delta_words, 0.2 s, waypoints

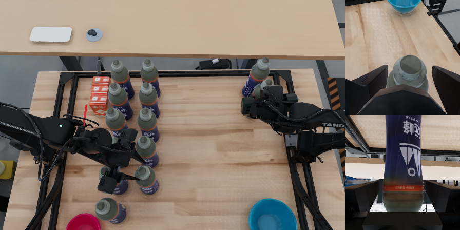R 314 873 485, -6 54 84, -100 1 -8, 76. L -110 788 191, 74 62 -24, -31 0 -95, 48. Camera 1018, -1 91 42, 100 1 0

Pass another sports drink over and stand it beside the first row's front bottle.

R left 1 down 2 away 2 tipaway 0 close 40 L left 4 up 3 away 1 tipleft 1 open 1
